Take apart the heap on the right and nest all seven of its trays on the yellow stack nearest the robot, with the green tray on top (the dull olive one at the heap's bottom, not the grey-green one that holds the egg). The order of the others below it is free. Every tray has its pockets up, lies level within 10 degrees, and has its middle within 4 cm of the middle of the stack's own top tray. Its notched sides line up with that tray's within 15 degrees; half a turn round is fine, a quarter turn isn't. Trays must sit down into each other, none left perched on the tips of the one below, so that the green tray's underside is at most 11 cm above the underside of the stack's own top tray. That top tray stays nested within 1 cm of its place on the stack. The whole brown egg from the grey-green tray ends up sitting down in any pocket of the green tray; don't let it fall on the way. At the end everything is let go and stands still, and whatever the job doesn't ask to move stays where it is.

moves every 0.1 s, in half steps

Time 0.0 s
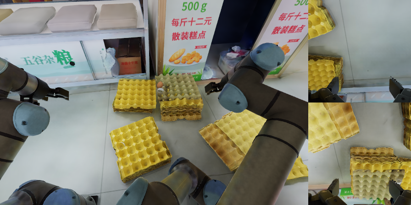C548 R574624375497588547400500493087 L393624366499588547400501495088

R512506501500500500461
R524514502500500500461
R554532505494506497462
R578546507488510495478
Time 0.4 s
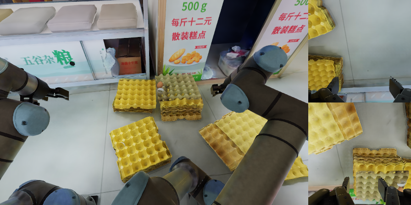C548 R580627375499589545400501495051 L393624366499588547400501495088

R610564508475524492494
R624574508467534489500
R634578509459540488500
R634576509457540490500
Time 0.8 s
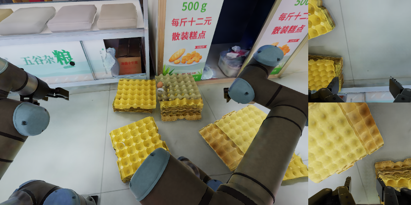C548 R603641377512596524401509515048 L393624366499588547400501495088

R634574511456540494500
R632576509456540494500
R616568507468530497500
R602560508478520498500
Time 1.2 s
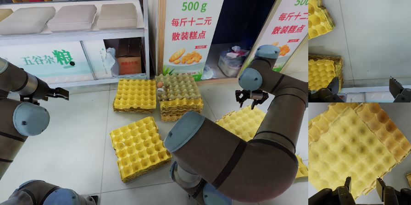C548 R625654378518598496407518533048 L393624366499588547400501495088

R570538507492508499500
R550526507
R520510502
R508506501
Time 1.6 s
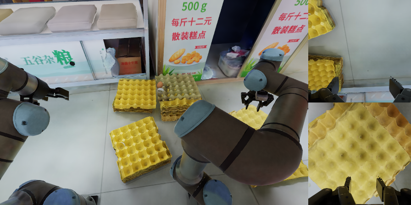C548 R634658379518598493408519535048 L393624366499588547400501495088

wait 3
R502512498
R504522496
R511556493
R515580489502500500500
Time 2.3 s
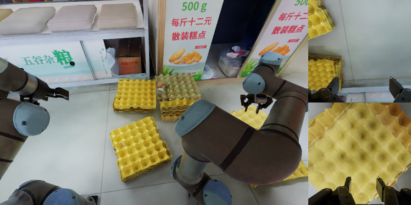C548 R635664378518598494408519535048 L393624366499588547400501495088

R519604488504500500500
R521608490
R519594494
R515574495
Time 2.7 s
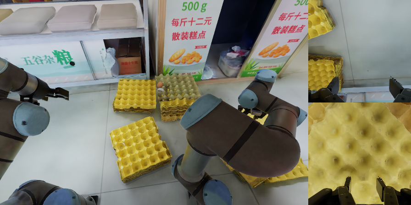C548 R638682376518598495408519535048 L393624366499588547400501495088

R508546497
R506534499
R502518500500500500460
R502512500500500500460
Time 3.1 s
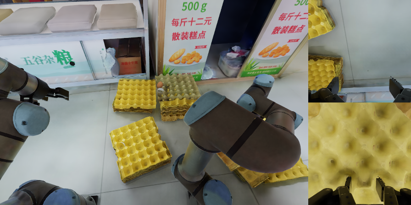C548 R639688376518598495408519535038 L393624366499588547400501495088

R500504500500500500460
R500502500500500500470
R500502500500500500485
R500502500500500500489
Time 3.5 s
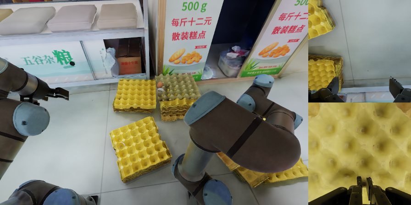C548 R639688376518598495408519535011 L393624366499588547400501495088

R500502500500500500489
R498488498500500500489
R496476498
R492442497
R490418499
R456396494
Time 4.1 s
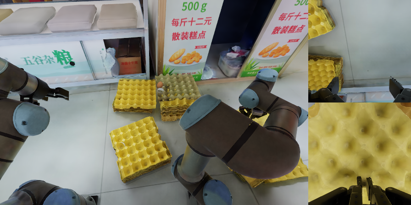C548 R637677375518598495408518535011 L393624366499588547400501495088

R425392487502500502490
R385412483502494504490
R369434484503488506490
R352466488501476506490
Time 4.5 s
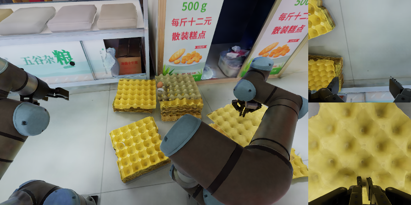C548 R617663373515599497406516530011 L393624366499588547400501495088

R348478488501468508490
R346492491501454510490
R346496489501446510490
R346500489499440510490
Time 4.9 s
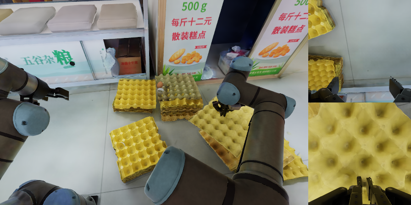C548 R589661371510600501400510502011 L393624366499588547400501495088

R345502487499440510490
R347502485497440510490
R347504483497440508490
R347504481495438506490
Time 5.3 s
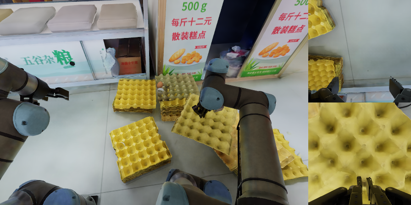C548 R560661368503600502407504464011 L393624366499588547400501495088

R347506479497438506490
R348506475498438504490
R350506474500440502490
R348508469500440500490
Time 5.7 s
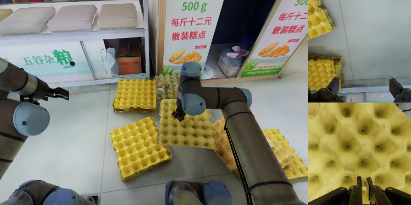C548 R532662364500600501428501431011 L393624366499588547400501495088

R350508468500440500490
R351508464500446500490
R351510462500452500490
R353522462500464500490
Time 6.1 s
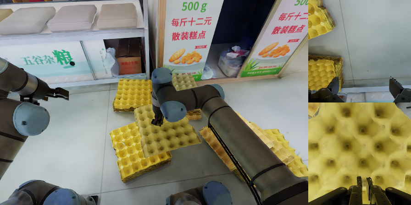C548 R505665357500600501454501411011 L393624366499588547400501495088

R357534464500474500490
R368560469500488500490
R376578472
R404592479
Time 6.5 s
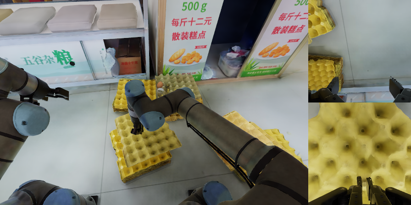C548 R481676351500600501462501408011 L393624366499588547400501495088

R425592483
R459568492
R474548494
R492520499
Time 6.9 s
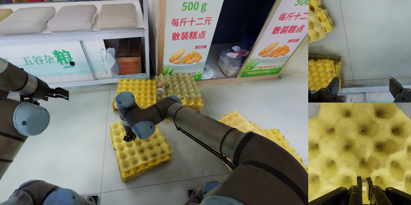C548 R473687350500600501462501408011 L393624366499588547400501495088

R496510498
hold
hold
R502512498
R502522498
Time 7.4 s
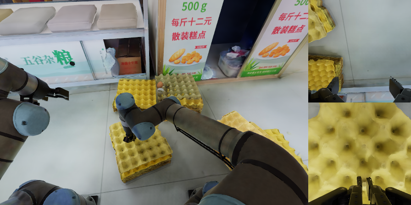C548 R473689349500600501462501408011 L393624366499588547400501495088

R502538498500498500490
R502544500
R502542500
R502534500
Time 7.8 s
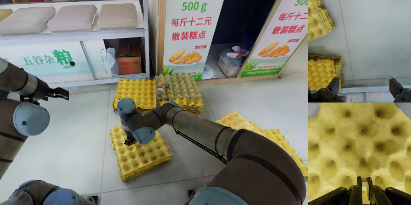C548 R473696349500600501463501407011 L393624366499588547400501495088

R500520500500500500537
R500510500500500500537
R500502500500500500537
R500502500500500500525
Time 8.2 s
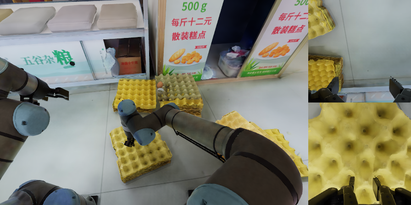C548 R473698349500600501463501407041 L393624366499588547400501495088

R500502500500500500513
hold
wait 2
R500486500
R500470500
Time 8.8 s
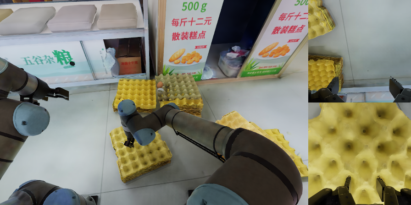C548 R473697349500600501463501407048 L393624366499588547400501495088

R516434504
R533410507
R585414516504510500500
R622436522504520498500
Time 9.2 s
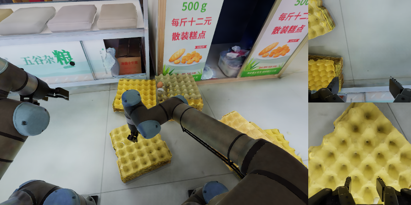C548 R483683351500600502460502409048 L393624366499588547400501495088

R654464525506536497500
R656476525506546497500
R658486525508560497500
R658486525511566495500
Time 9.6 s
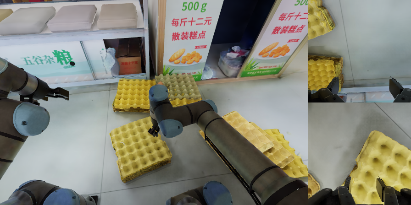C548 R511679355504600506434507425048 L393624366499588547400501495088

R659488523511570493500
R659488523509568493500
R659488523507570493500
R659488523507570491500
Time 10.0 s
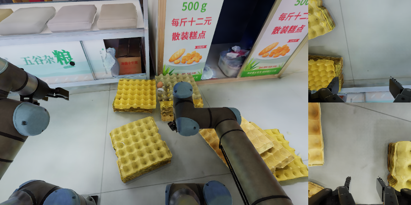C548 R541677360512599508409514462048 L393624366499588547400501495088

R659488523505570490500
R659488523505568490500
R660486525503568490500
R660486525503568488500
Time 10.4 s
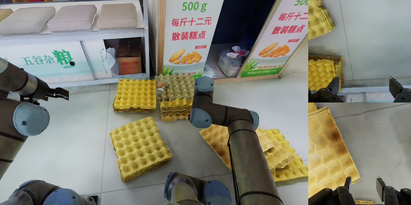C548 R570675364521598503402521504048 L393624366499588547400501495088

R660486525501560490500
R659486523501550492500
R645486522501532494500
R629488520500522496500
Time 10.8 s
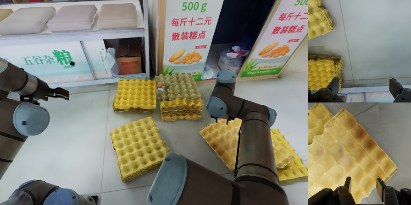C548 R598673368526597497409525532048 L393624366499588547400501495088

R589492514500508498500
R561494510
R526496504
R512496503
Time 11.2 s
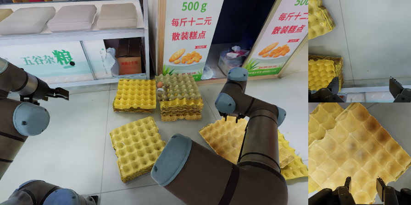C548 R608672370526596496410526535048 L393624366499588547400501495088

hold
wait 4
R502512498
R504524498
R511556495502500498500
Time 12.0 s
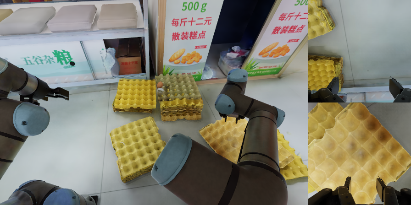C548 R608675370526596497410526535048 L393624366499588547400501495088

R517580492
R523602490504498496500
R527606493
R522590496
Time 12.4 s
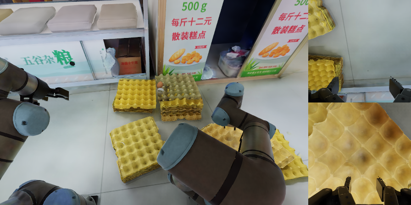C548 R613691369528596499410527534048 L393624366499588547400501495088

R518572498
R512546497
R510534497
R504518498500500500460
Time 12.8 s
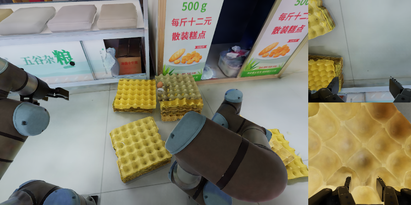C548 R615700369528596499410527534047 L393624366499588547400501495088

R502512498500500500460
R500504498500500500460
R500504498500500500469
R500502498500500500485
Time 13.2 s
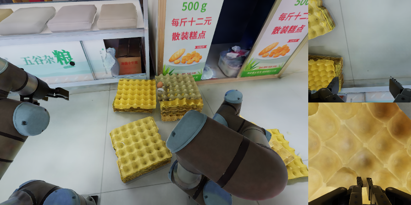C548 R615700369528596499410527534011 L393624366499588547400501495088

R500502498500500500488
R500502498500500500488
R498502498500500500488
hold
R496488498
R494476497
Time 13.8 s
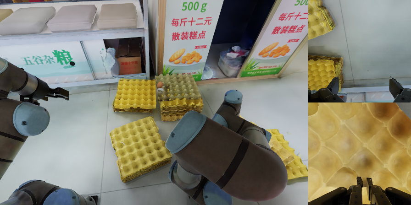C548 R615699368528596500410527534011 L393624366499588547400501495088

R484442496
R478418494
R445394487500500504490
R418390480499500506490
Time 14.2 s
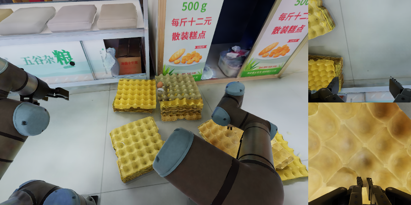C548 R608684367527596499410526534011 L393624366499588547400501495088

R385398481501494512490
R375410486500490516490
R359438501500474520490
R350456510498460520490
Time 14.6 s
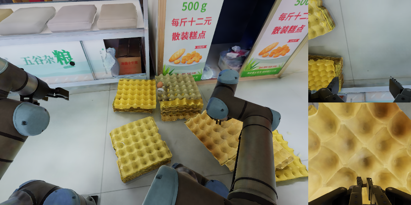C548 R584669365517599501404516525011 L393624366499588547400501495088

R352480518496444520490
R355490520496438520490
R358502513494434518490
R357504502495434514490
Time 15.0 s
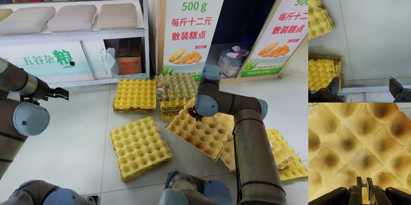C548 R557668368504600503401504485011 L393624366499588547400501495088

R356506488495432508490
R357508482496432504490
R356510474498430502490
R358510472500432500490
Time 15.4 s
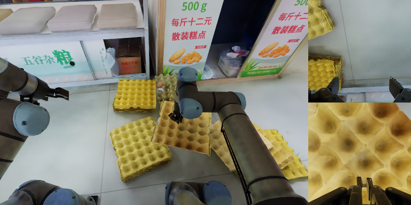C548 R531669364500600501417501445011 L393624366499588547400501495088

R361510465500432500490
R361510461500432500490
R357512458500436500490
R353516458500440500490
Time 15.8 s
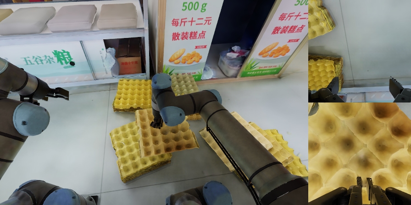C548 R505671357500600501447501415011 L393624366499588547400501495088

R353528460500456500490
R355540460500470500490
R374554468500488500490
R394560476
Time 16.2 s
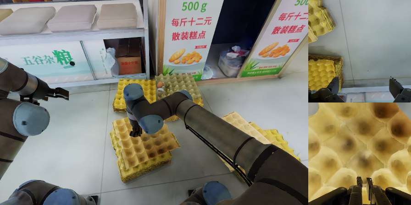C548 R480678350500600501462501407011 L393624366499588547400501495088

R433550488
R456538494
R484518498
R494510499
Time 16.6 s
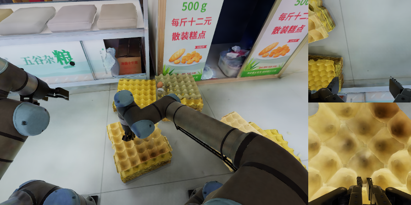C548 R472684349499600501462501407011 L393624366499588547400501495088

hold
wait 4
R502514500
R502526500
R502542500
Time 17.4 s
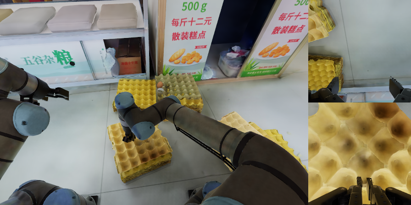C548 R472687349500600501462501407011 L393624366499588547400501495088

R500546500
R500546500
R500538500
R500522500500500500537
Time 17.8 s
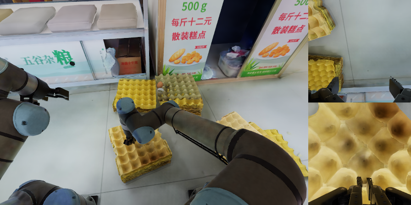C548 R472695349500600501462501407011 L393624366499588547400501495088

R500510500500500500537
R500502500500500500537
R500502500500500500525
R500502500500500500512
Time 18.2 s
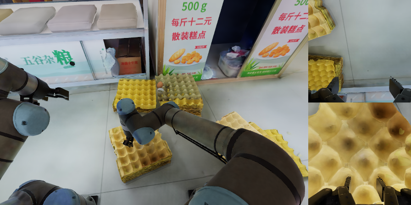C548 R472696349500600501462501407048 L393624366499588547400501495088

hold
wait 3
R500488500
R500474500
R510440503
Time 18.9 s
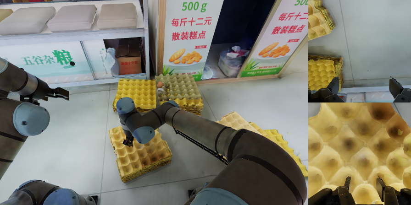C548 R473693349500600501462501407048 L393624366499588547400501495088

R520418504
R567418510502506500500
R605436516502512500500
R641462521504526498500
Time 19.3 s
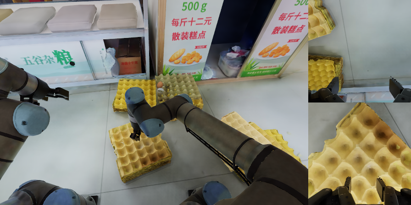C548 R486680351500600502457502410048 L393624366499588547400501495088

R643478522506536499500
R649490520508550497500
R647492522508558497500
R649492522508562497500
